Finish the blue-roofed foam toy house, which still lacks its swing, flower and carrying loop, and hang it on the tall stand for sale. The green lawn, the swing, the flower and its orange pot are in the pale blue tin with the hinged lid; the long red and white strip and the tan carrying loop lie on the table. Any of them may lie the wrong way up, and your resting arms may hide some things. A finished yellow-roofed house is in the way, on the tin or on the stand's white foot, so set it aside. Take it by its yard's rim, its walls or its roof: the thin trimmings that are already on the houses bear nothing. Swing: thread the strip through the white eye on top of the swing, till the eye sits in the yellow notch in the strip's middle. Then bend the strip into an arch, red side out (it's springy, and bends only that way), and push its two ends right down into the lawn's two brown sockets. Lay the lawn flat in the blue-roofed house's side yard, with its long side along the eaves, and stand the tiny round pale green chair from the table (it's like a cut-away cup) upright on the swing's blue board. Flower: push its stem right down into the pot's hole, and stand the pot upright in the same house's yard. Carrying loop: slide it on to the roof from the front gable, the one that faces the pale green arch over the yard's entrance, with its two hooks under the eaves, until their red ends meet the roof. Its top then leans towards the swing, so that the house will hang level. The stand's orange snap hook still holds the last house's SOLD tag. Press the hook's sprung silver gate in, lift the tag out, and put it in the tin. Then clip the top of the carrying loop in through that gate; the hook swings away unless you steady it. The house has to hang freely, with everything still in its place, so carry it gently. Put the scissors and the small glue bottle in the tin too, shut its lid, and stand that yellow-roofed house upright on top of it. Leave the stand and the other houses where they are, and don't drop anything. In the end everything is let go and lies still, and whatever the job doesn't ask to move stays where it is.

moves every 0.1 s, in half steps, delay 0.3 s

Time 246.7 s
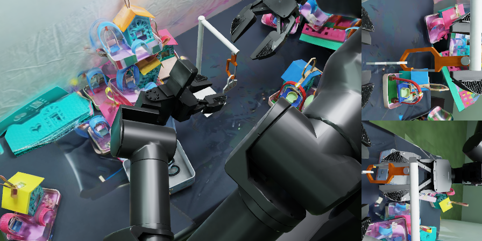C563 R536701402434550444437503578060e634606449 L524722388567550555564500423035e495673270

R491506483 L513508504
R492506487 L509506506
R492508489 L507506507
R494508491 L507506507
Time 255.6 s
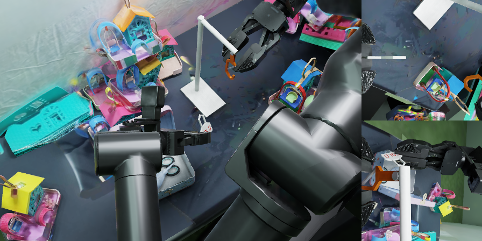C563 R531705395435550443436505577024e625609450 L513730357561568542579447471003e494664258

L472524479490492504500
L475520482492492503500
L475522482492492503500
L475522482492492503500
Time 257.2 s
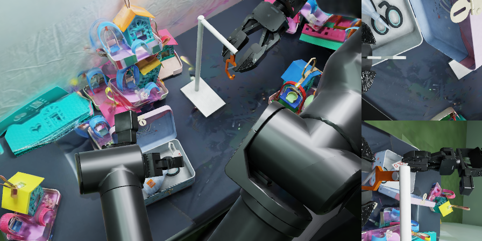C563 R531705395435550443436505577024e625609450 L498744345549579537586449495003e495663256

hold
L502524502502498498500
L502548502
L508558497502498498500
L510548500
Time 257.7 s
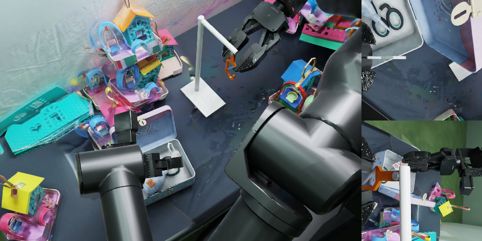C563 R531705395435550443436505577024e625609450 L497744345548579538586450496003e495664256

L510538498502500498500
L510528500
L508522499504500497500
L508518501
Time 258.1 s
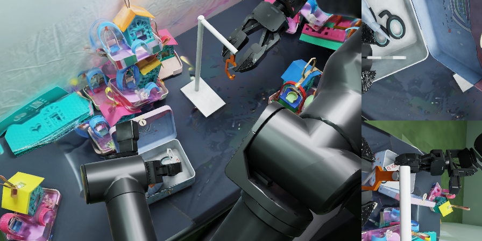C563 R531705395435550443436505577024e625609450 L497754345547579540587450497003e497667257

L508516497
L508512499
L504506501
L505506503
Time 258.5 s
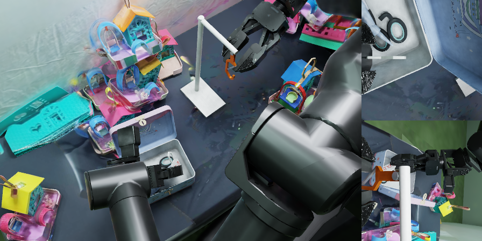C563 R531705395435550443436505577024e625609450 L497759345546579541587450497003e499668257

L505506503
L506508501
L506506501502500498500
L506502501
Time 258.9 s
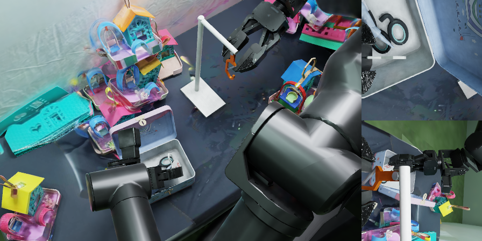C563 R531705395435550443436505577024e625609450 L497761345547578541587450497003e499669258

L506500499
L502500500502500498514
L502500500502500498512
L504498499500500498510
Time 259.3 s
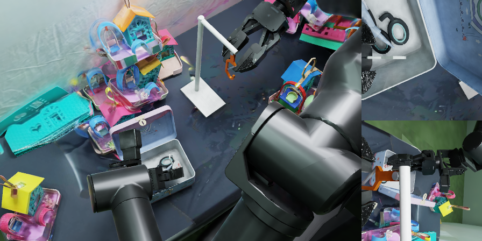C563 R531705395435550443436505577024e625609450 L498762345547578541587450497003e499669258

L504498501
L504498501
L502498502
hold
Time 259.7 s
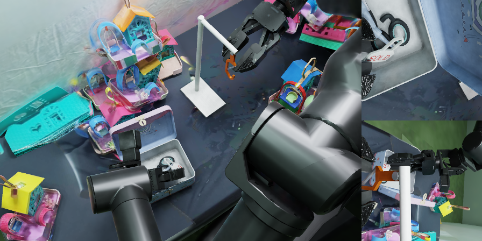C563 R531705395435550443436505577024e625609450 L498763345547578541586450497013e500669258

hold
hold
hold
hold
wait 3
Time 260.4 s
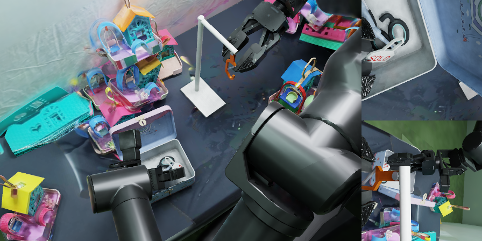C563 R531705395435550443436505577024e625609450 L498762345547578541586450497014e500670258

hold
hold
L495490497
L490480492
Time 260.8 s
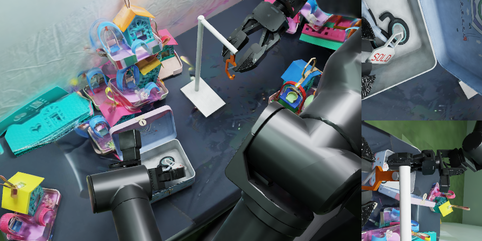C563 R531705395435550443436505577024e625609450 L498762345547578541586449497014e499669258

L486468488
L485462486
L483446485
L480432481
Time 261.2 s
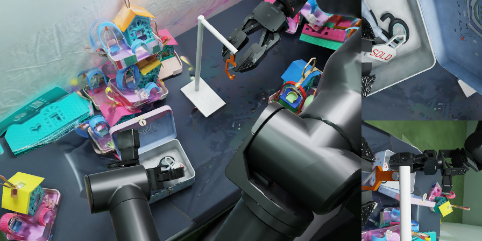C563 R531705395435550443436505577024e625609450 L497760345547578542586449497014e499668257

L479420485500506502530
L484416489499510504530
L489410498497516509523
L492406503498522511509
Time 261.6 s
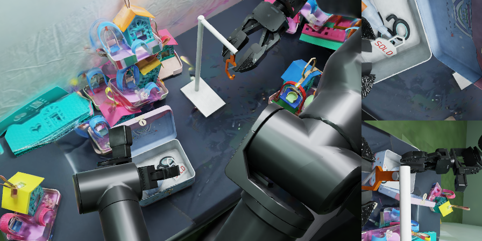C563 R531705395435550443436505577024e625609450 L494748342548578541586449496017e496662253

L494410509498524511500
L494420509498524511500
L493434516496526513500
L489444520497528515500
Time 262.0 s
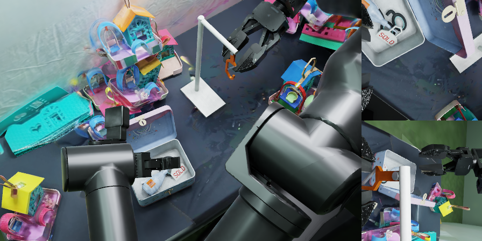C563 R531705395435550443436505577024e625609450 L492731341549581534587453486042e489653253

L489452530497532515500
L488458535495534517500
L489466539495534517500
L489472539497534515500
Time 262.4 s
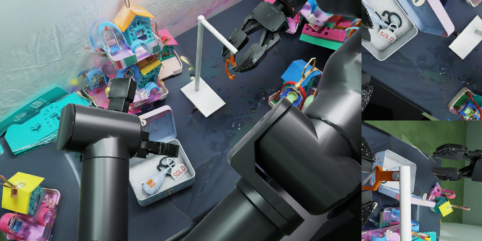C563 R531705395435550443436505577024e625609450 L491717344547586520586460469043e481647260

L486476537497534515500
L486476537497532515500
L487480539495532515500
L487486539495532515500
